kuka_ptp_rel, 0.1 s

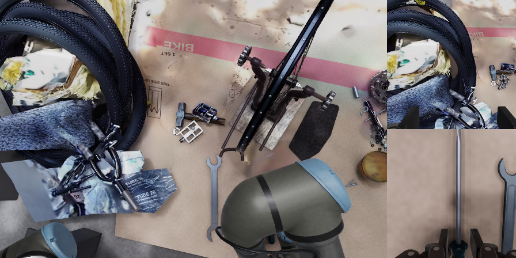R joints -58 -160 -143 32 92 18, 308 -342 42, 0 0 -100, 25 -97 0, 28. L joints -47 -53 -110 -86 71 39, 375 434 752, 49 -1 -87, 0 -100 1, 87. Camera 381 -141 1217, 17 17 -97, 26 -96 -12

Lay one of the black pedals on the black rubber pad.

R: PTP_REL {A1 -0.01, A2 1.06, A3 -0.54, A4 -0.51, A5 0.00, A6 -0.01}
R: GRIP(27.4)
